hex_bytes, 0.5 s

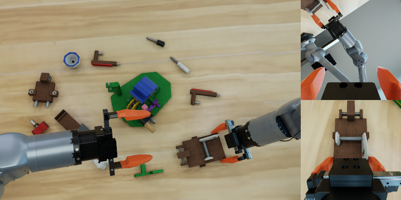R 187 736 96, -47 87 -13, -24 1 97, 72. L -11 519 87, 96 20 18, -4 -55 83, 85. Camera 756, 0 95 30, 100 0 0

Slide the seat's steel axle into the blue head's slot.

8BF81A6F27708D48315D48008008008008008000D6
